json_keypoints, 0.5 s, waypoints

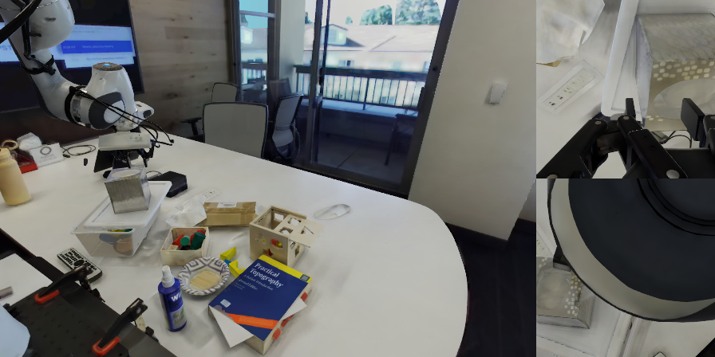R 545 295 283, 26 26 -93, -69 72 1, 48. Camera -8 -539 658, 78 45 -43, 50 -86 0
{"arm": {"points": [514.5, 264.7, 395.2, 568.5, 271.0, 283.1, 521.7, 319.8, 283.6]}}

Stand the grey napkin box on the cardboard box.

{"arm": {"points": [533.2, 284.5, 337.5, 588.6, 291.5, 226.0, 541.0, 340.1, 226.2]}}
